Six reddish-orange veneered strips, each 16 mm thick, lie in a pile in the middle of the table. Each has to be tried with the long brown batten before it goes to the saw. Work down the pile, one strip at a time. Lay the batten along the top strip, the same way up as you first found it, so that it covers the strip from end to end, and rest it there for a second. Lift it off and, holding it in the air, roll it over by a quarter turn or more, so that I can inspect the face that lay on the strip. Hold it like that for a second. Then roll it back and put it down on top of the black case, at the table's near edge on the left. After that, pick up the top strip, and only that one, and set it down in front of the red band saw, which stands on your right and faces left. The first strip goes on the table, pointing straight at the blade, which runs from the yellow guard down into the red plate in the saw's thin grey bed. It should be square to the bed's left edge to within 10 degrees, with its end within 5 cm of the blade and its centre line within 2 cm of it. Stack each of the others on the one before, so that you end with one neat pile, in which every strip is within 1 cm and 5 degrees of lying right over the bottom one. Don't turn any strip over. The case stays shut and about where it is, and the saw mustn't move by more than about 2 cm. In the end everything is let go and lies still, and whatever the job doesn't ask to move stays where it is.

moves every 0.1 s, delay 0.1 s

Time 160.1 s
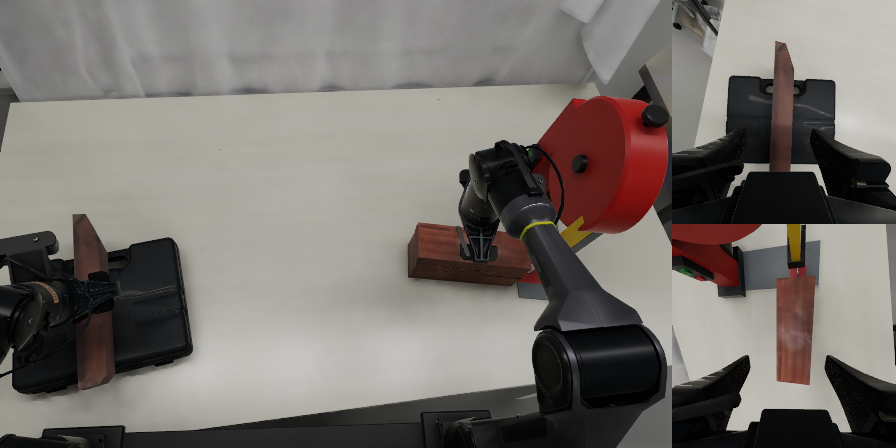C564 R576679335521597515495516401099 L420680300489592537596501527084

hold
hold
hold
hold
hold
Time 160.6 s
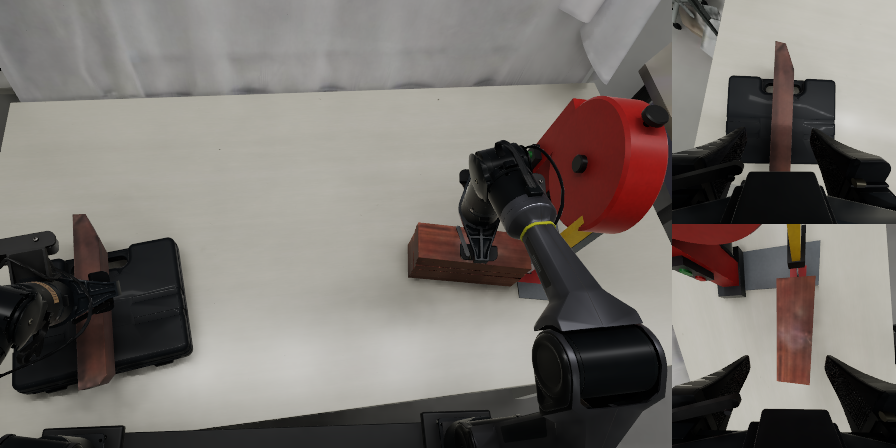C564 R576679335521597515495516401099 L420680300489592537596501527084

hold
hold
hold
hold
hold
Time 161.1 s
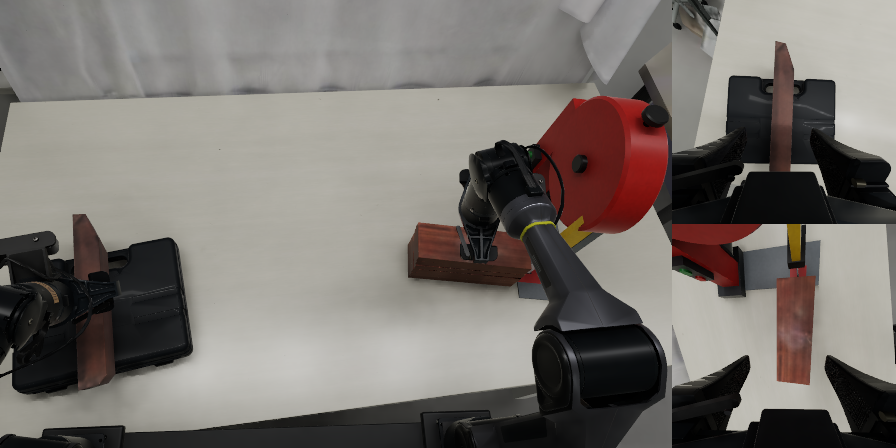C564 R576679335521597515495516401099 L420680300489592537596501527084

done
